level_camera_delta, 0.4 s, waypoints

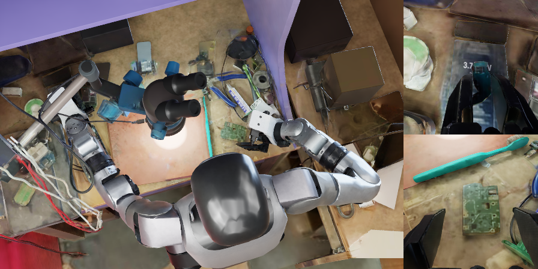R 106 1247 353, -74 65 18, 25 1 97, 65. L -356 1254 438, -38 59 71, 87 -4 50, 17. Camera 1288, 0 96 27, 100 0 0

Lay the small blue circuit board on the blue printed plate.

R500500500500500500499 L497509504500501502483
